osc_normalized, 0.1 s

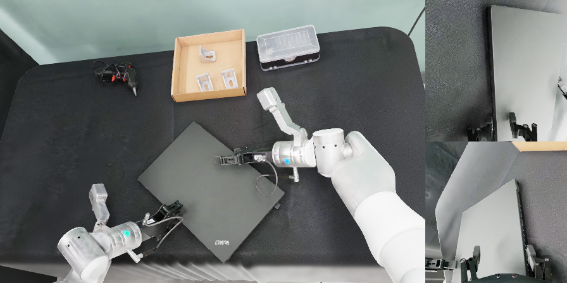R 503 -69 41, 21 88 -43, 53 -47 -70, 69. L 363 60 23, 48 -43 -77, 57 -51 64, 26. Camera 136 -222 873, 43 21 -88, 4 -98 -21

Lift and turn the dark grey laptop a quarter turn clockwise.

[-0.007, 0.009, 0.005, 0.000, 0.000, 0.000, -1.00, 0.007, -0.007, 0.006, 0.000, 0.000, 0.000, 0.22]
